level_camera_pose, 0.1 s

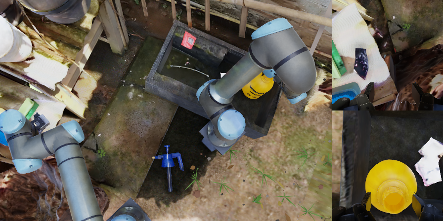R 555 1504 546, -9 100 1, -93 -9 35, 70. L -523 1189 148, -16 98 -9, 68 4 -73, 64. Camera 1727, 0 97 23, 100 0 0
R639876386491600501407491535070 L369797287484598491568504427064

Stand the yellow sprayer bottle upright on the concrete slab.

R638878386491600501407491535030
